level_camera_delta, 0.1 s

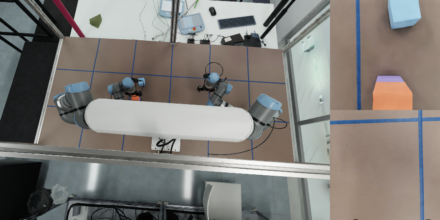R 360 1459 530, 0 100 0, 100 0 -8, 88. L -273 1478 497, 0 100 -1, 100 0 -8, 88. Camera 1621, 0 97 24, 100 0 0

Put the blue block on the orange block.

R500500500500500500501 L505438516500500500501
